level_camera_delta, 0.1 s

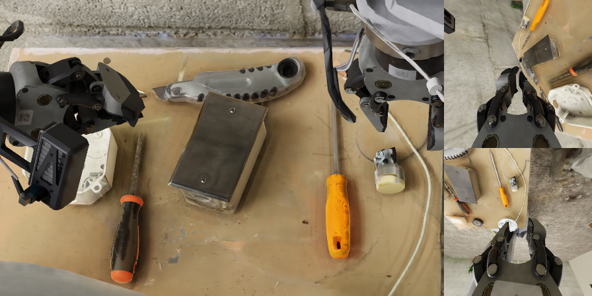R 41 792 395, -2 100 -4, 99 2 -13, 36. L -208 835 451, 86 48 18, -37 82 -43, 0. Camera 979, -13 89 43, 99 14 0

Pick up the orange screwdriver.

R484528489510497499501 L510507497506512504500
